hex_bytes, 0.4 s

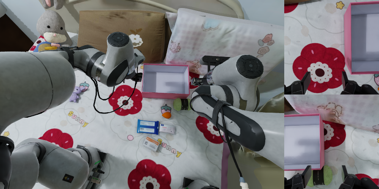R 305 636 334, 6 94 35, 99 -3 -10, 63. L -66 681 375, 3 99 11, 99 -1 -11, 64. Camera 867, 0 92 40, 100 0 0

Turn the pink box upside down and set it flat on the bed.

893749A2D80F7D07B85D580D9A98EE7DD8697CC5ED
